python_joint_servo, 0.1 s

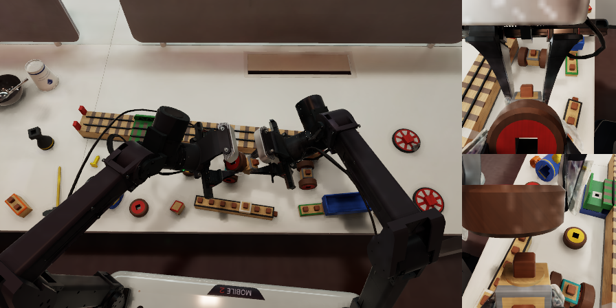R joints 22 110 97 -64 -57 -80, 325 -21 188, -21 82 -53, 96 27 4, 31. L joints -30 82 76 -37 32 36, 304 31 237, 24 -77 -59, -97 -25 -6, 51. Camera 15 5 878, 43 4 -90, 8 -100 0
right.servo_j([0.383, 1.919, 1.692, -1.111, -1.000, -1.390])
right.gripper.move(0.031)
left.servo_j([-0.518, 1.434, 1.318, -0.649, 0.558, 0.622])
left.gripper.move(0.051)

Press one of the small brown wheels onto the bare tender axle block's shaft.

right.servo_j([0.383, 1.919, 1.692, -1.112, -1.000, -1.390])
right.gripper.move(0.000)
left.servo_j([-0.518, 1.434, 1.318, -0.647, 0.558, 0.621])
left.gripper.move(0.010)
